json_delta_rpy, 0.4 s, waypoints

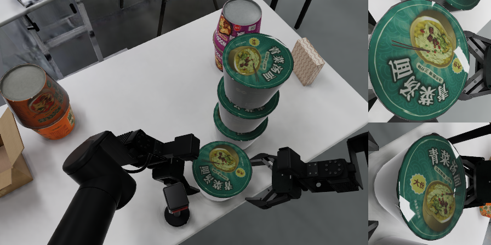R 355 -155 40, 46 64 -62, 81 -59 0, 89. L 429 -46 42, -35 -55 -75, -84 54 0, 74. Camera 234 87 781, 41 -21 -89, -46 -89 0

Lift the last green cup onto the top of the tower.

{"right": {"position": {"x": 13.8, "y": 20.0, "z": -1.7}, "grip": 0.74}, "left": {"position": {"x": -2.7, "y": -5.2, "z": 0.6}, "rotation": {"roll": 0.0, "pitch": 0.1, "yaw": 0.2}, "grip": 0.69}}
